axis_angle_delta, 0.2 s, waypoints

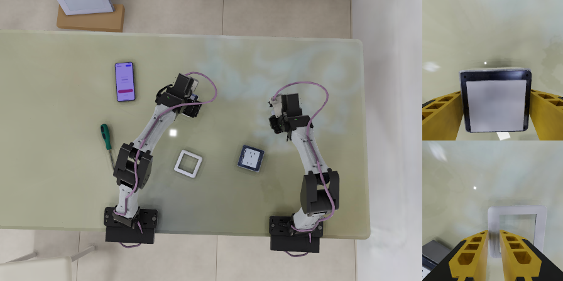R 394 -225 54, 23 13 -96, 41 -91 -2, 17. L 448 135 53, 27 -9 -96, -36 -93 -1, 86. Camera 133 14 1422, 12 1 -99, 5 -100 0

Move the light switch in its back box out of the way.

right position: -1.1 -4.1 1.1; rotation: -0.05 -0.32 -0.95 7.8; gripper: 0.0
left position: -1.8 -3.8 2.3; rotation: -0.36 -0.53 -0.77 6.5; gripper: 7.0
